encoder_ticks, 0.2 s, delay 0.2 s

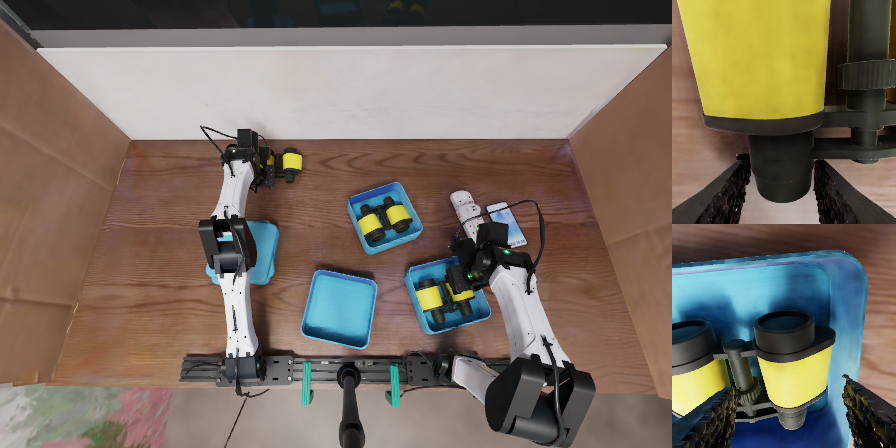R joints -11 80 52 -57 2 -25, 230 -309 92, 7 -7 -100, 21 -97 8, 62. L joints 2 151 136 -58 3 5, 578 278 27, 31 -1 -95, -4 -100 0, 36. Camera 65 28 898, 38 1 -93, 0 -100 -1
1917,2953,2635,1401,2073,1766,62,2073,3760,3597,1389,2081,2100,36

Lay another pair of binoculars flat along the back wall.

1917,2953,2635,1401,2073,1766,63,2073,3765,3603,1382,2080,2100,56
